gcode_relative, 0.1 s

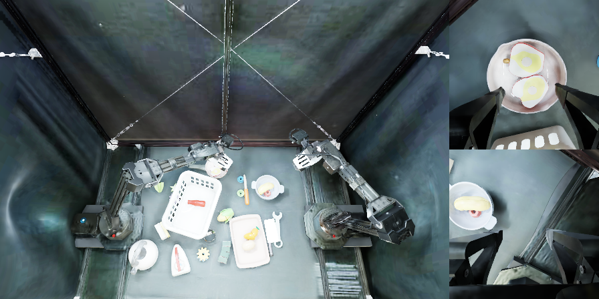R 230 -336 202, 13 7 -99, 51 -86 1, 54. L 287 34 72, 18 -9 -98, -54 -84 -3, 59. Camera -227 25 1247, 45 -2 -89, 0 -100 2

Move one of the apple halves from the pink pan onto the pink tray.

T1 G91 G1 X0.0 Y0.0 Z0.0 A0.0 B0.0 C0.0 S54.2
T2 G91 G1 X2.3 Y-0.9 Z-9.1 A-0.6 B-0.1 C1.4 S60.3
